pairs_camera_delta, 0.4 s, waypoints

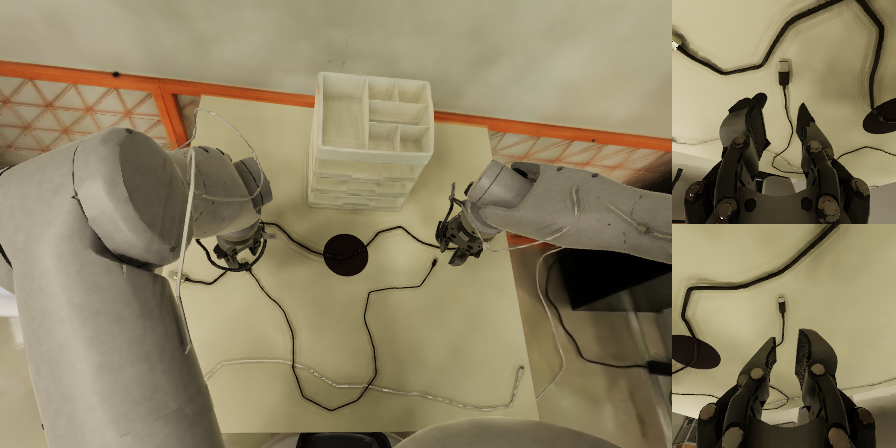R 246 61 888, -13 44 89, 82 55 -15, 19. L -185 61 821, -14 44 89, 81 -46 35, 27. Camera 863, 14 -44 -89

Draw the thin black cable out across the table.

R: position x=-15 y=+27 z=+60 rotation rx=+0.6 ry=-2.0 rz=-3.7 grip=+1 | L: position x=-6 y=+29 z=+59 rotation rx=-0.2 ry=+0.9 rz=+1.0 grip=-7
